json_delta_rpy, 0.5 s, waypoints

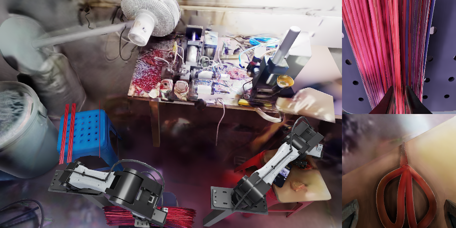R 312 -772 -240, -23 -62 -75, -93 36 0, 98. L -63 59 -236, 0 2 -100, -100 -3 0, 13. Camera -192 -46 838, 55 3 -83, 10 -99 3

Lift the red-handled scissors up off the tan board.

{"right": {"position": {"x": -6.1, "y": 1.0, "z": -24.2}, "rotation": {"roll": 2.0, "pitch": 0.2, "yaw": -0.1}}, "left": {"position": {"x": 0.5, "y": -8.2, "z": 60.7}, "rotation": {"roll": -0.8, "pitch": 0.2, "yaw": 1.0}, "grip": 0.13}}
